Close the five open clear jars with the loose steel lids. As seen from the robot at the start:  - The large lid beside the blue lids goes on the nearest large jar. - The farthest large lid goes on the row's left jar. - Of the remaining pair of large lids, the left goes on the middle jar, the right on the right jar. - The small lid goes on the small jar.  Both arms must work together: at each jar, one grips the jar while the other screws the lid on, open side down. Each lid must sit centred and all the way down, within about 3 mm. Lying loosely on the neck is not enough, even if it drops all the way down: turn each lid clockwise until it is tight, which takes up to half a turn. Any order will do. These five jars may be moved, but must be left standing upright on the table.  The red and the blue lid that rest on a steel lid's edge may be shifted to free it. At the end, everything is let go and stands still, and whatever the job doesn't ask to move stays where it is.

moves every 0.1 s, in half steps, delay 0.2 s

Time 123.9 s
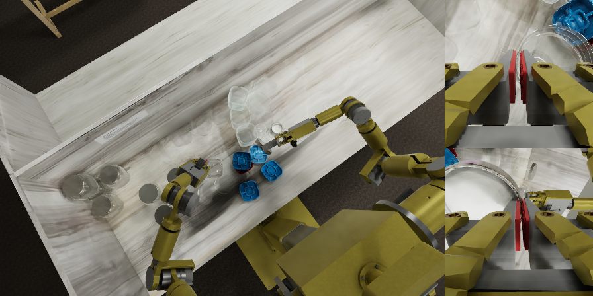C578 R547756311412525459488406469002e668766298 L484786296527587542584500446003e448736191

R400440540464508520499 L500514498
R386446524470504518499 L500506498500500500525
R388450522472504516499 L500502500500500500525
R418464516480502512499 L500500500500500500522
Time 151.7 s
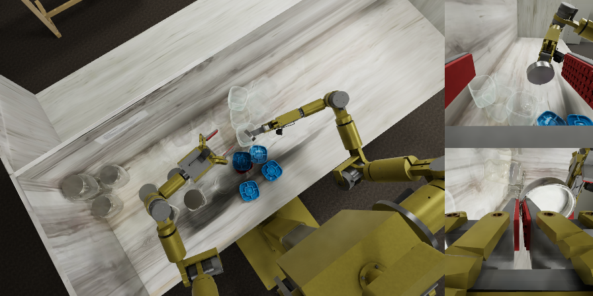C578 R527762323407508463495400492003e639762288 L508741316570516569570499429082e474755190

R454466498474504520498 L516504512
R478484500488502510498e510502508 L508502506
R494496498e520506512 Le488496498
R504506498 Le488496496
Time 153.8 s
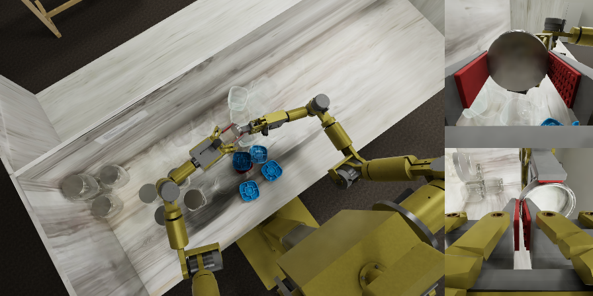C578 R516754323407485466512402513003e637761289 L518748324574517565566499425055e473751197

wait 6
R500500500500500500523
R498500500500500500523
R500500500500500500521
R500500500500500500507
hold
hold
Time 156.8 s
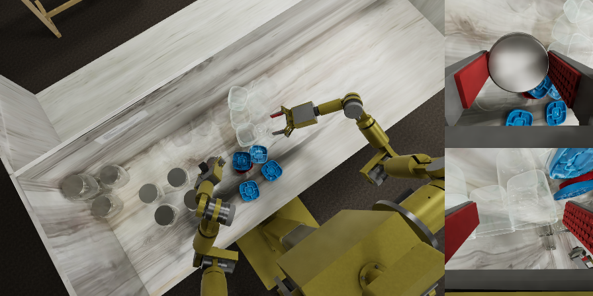C578 R560796342419558491505492400081e675766295 L492769290502592539569470566055e485748208

R506532498e490508476 L494526450450448490490e506444550
R498514500 L496518462462462492490e484456530
L492510476476478496490
L498504488490490498490
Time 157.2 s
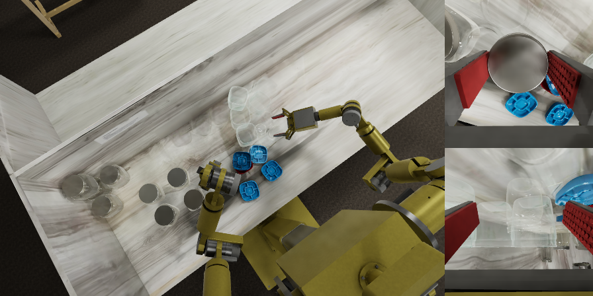C578 R562803343420560495506500400081e678768290 L490775279500600504538496592055e488738218

hold
Le492498500
Le490496500
hold
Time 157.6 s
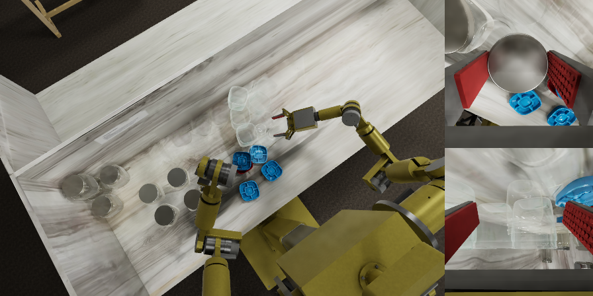C578 R562803343420560495506500400081e678768290 L490776277501600500534500594055e487735220

hold
hold
R494506498500500500492
R486512496500500500492
R472524492500500498493
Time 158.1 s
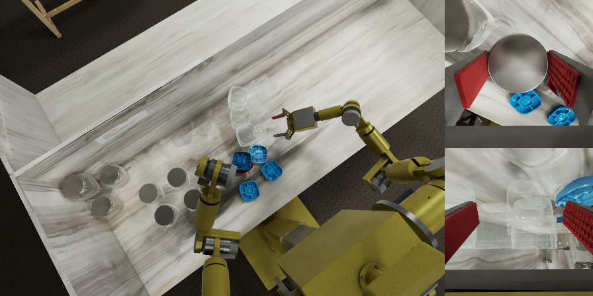C578 R561803343420560495506500400081e677768290 L490776277501600499533500594055e486735220

R460534490
R458530490
R462524492
R466518494
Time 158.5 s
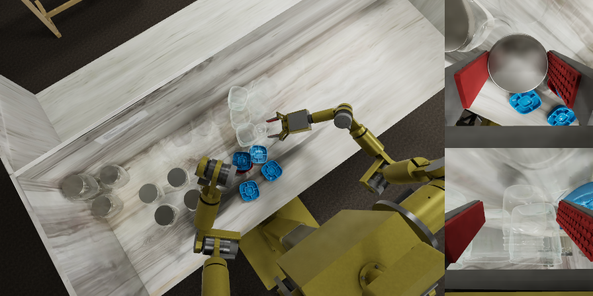C578 R555809342421561495505499400072e673769289 L490776277501600499533500594055e486735220

R470514496
R478510498
R486506498
R494502498498500500470
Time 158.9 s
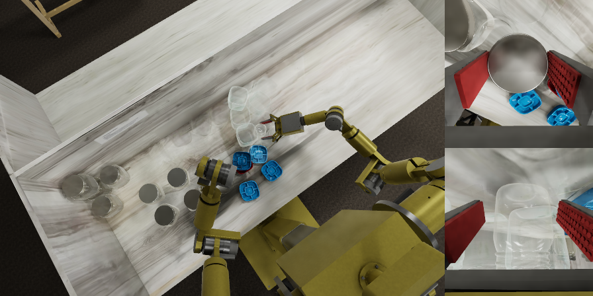C578 R548813341421561495505499400072e668769289 L490776277501600499533500594055e486735220

R498500500498500500470
R498500500500500500476
R500500500500500500488
R500500500500500500488
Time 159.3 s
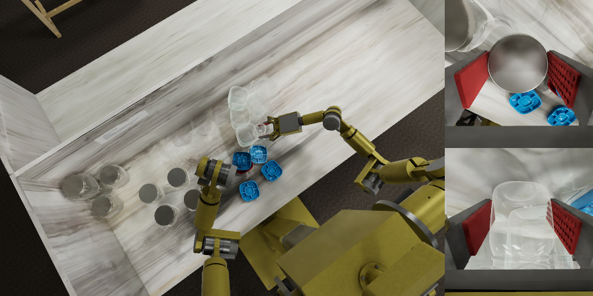C578 R547813341420560495506499400054e667769289 L490776277501600499533500594055e486735220

R500500500500500500488
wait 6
R500488500
R500476502
R500454500502498502490
R500432500 Le462488496
R500402502500490500490 Le452484494
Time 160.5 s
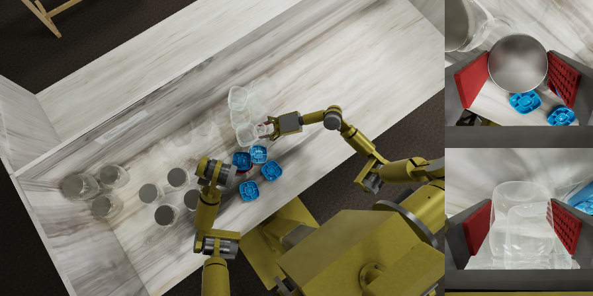C578 R548810340421560494506498400054e667768290 L490776277501600499533500594055e485735219

R498380502500482500490 L492500498
R484376494504484502490e456474556
R474382480502488502490e442476538 Le462484496
R440424446500500502490 Le454480496
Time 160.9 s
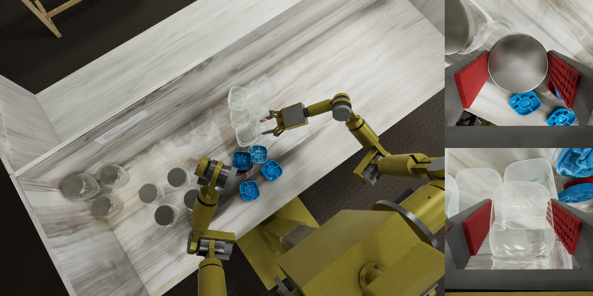C578 R547787339422561487516499401054e662765298 L489776278501600500534500594055e480733219

R414470424502512500490 L496500498
R404494404500514500490
R404496402500514502490
R406508404500516502490e460510428 Le462480496
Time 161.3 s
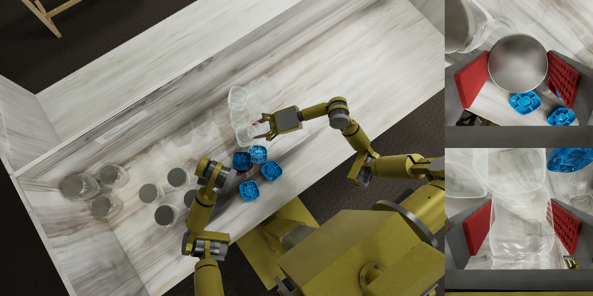C578 R534777329421561491511500401054e651764295 L490776277501600500534500594055e476732218

R408518404500516502490e470506434 Le460476496
R416544410500514500490 L494500498
R418558414498512500490
R424574418498512498490e482498442
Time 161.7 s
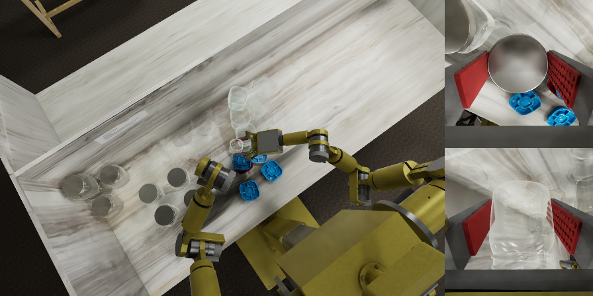C578 R512780308420560503497500400054e642766278 L489776278501600500533500594055e472730218

R428580422500512498490e486496458 Le472480498
R432584426502512498490 L504508502e472482498
R430582426500512500490 L502514504
R448574444500508500490e478490524 L510530508498498502490
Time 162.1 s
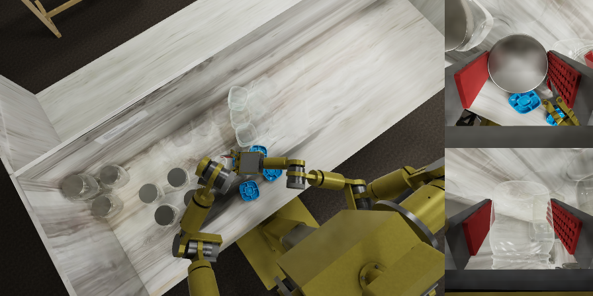C578 R496796293421560511486499401054e637765268 L490776278501600500533499594055e471729218

R464566464502504498490e480490528 L516542512
R482552484 L520548514
R496540496 L518550512
R502524500 L512544508e496504496
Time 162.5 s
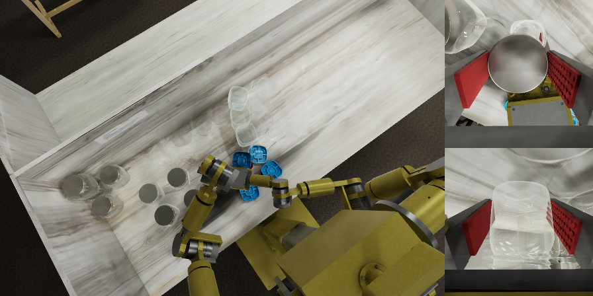C578 R488812284422561514481500402054e633764270 L492784281500600500532500595055e471730217

R502512500 L506536504
R500506500e502500518 L500526500
Re502500520 L500518498
L500510498
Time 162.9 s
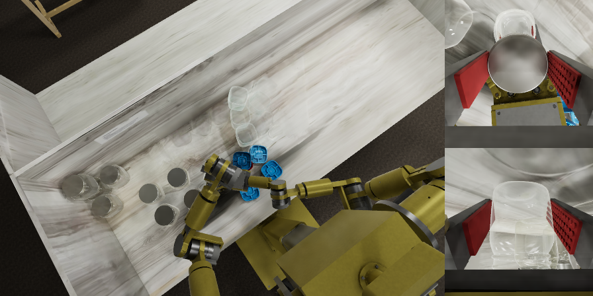C578 R487813284421560515481499402054e633764270 L494791282500600500533500594055e472731217

L502504498
hold
hold
hold
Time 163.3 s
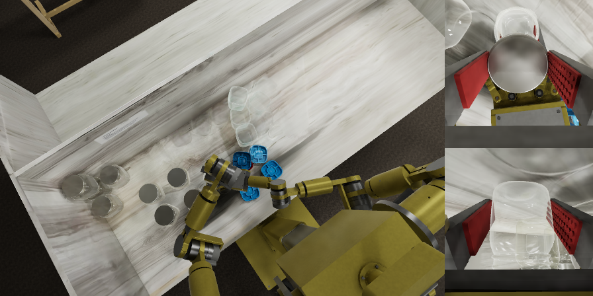C578 R487813284421560515481499402054e633764272 L494792282500600500533500594055e472732216

L496504502
L490506504
L482510504
L474512506
L476514506
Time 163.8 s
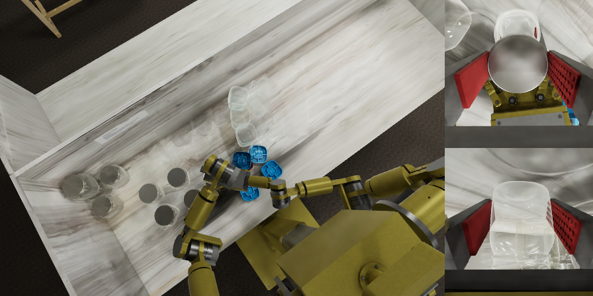C578 R487813284421560515481499402054e633764272 L492794283500600499533501594055e471732216

L480516506
L490516502
L496516500
L500512500
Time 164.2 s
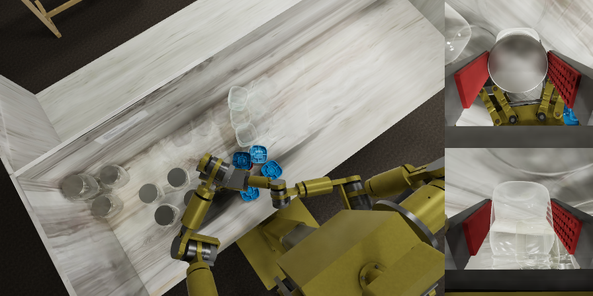C578 R487813284421560515481499402054e633764272 L488796284500600500533501594055e469731215

L502508500
L502504500
hold
hold
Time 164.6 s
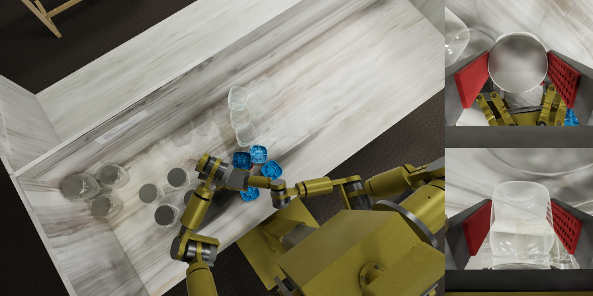C578 R487813284421560515481499402054e633764272 L487798284500600500532500595055e469732215

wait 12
L500500500500510498490
L500500500500520498490
L498500500500530500490
L498500500500538500490
L500500500500538500490
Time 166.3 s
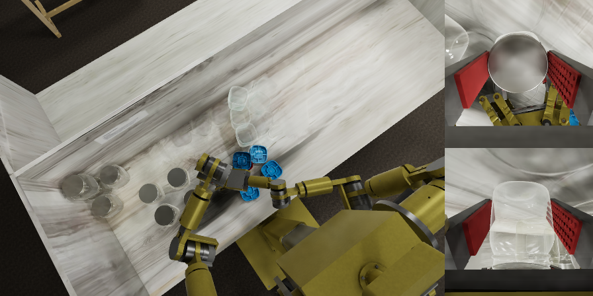C578 R487813284421560515481499402054e633764272 L487798284501600500546500589055e468731215

L500502500500538500490e504504500
L498502500500538500490e508508500
L502502500500538500490
L500500500500538500490
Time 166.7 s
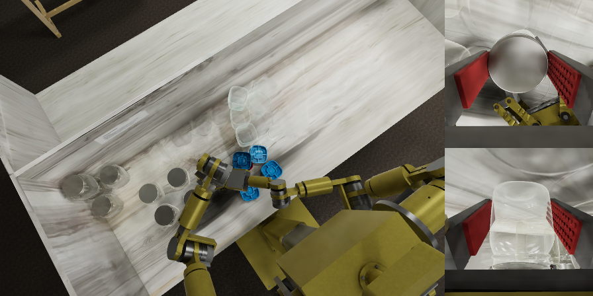C578 R487813284421560515481499402054e633764272 L487798284501600500570500572055e467730215

L500500500500538500490
L500500500500538500490
L500500500500538500490e508508500
L500500500500538500490e512510500
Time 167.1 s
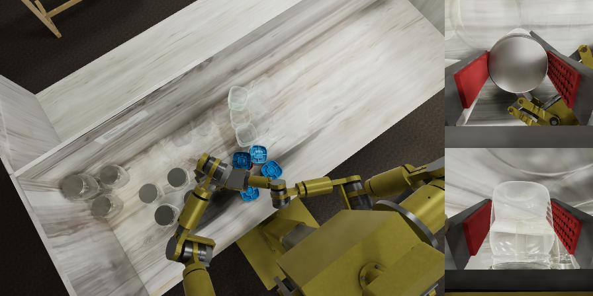C578 R487813284421560515481499402054e633764272 L487798284500600500586500551055e466729215

L502500500500538500490
L500500500500536500490
L500500500500534500490
L500502500500534500490e506508498
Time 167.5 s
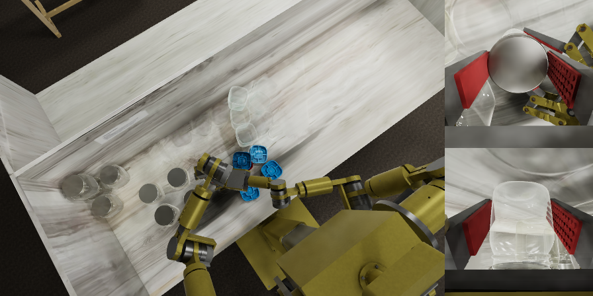C578 R487813284421560515481499402054e633764272 L487798284500600500597500524055e467730215

L500502500500536500490e510512498
L502502500502534500490
L500500500502534500490
L498500500500534500490
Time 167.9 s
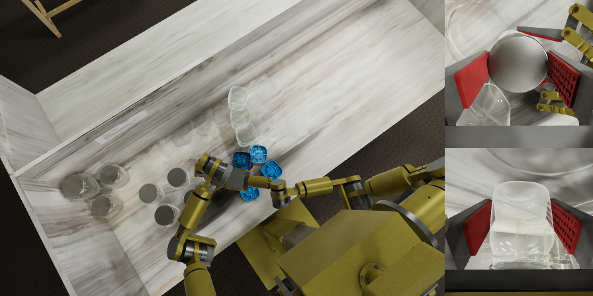C578 R487813284421560515481499402054e633764272 L487799284500600500600500495055e467730215

L500502500500534500490e508504502
L500504500500536500490e512510500
L502504500500534500490
L500502500500534500490
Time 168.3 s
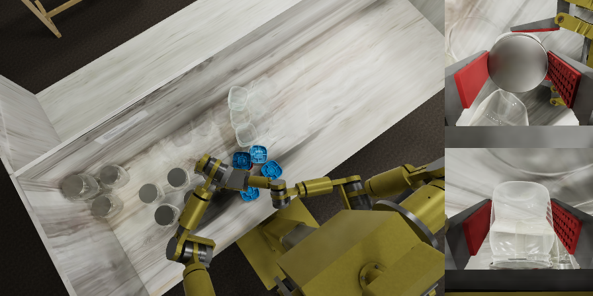C578 R487813284421560515481500402054e633764272 L487799284500600500594500467055e466730214

L500502500500534500490
L498504500500534502490e508508500
L498504500500534500490e512510500
L504502500500534498490
